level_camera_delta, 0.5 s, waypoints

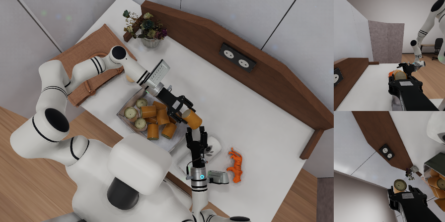R 99 916 186, -8 -20 98, -60 79 12, 62. L 70 887 235, 76 34 -55, -59 0 -81, 48. Camera 1118, -1 96 27, 100 1 0

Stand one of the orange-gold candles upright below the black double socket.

R497493529500500500500 L500500500500500500489
